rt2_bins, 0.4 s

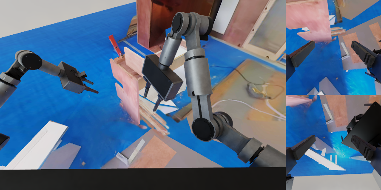R 491 -31 808, -7 21 -97, -88 -48 -4, 71. L 657 263 727, 31 -50 -81, -86 -52 -1, 71. Base. Camera 143 1 1251, 66 0 -75, -1 -100 0

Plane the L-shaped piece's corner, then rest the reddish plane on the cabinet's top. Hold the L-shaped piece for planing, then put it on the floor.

0 123 141 141 130 140 119 62 128 124 137 130 132 117 60 128 128 128
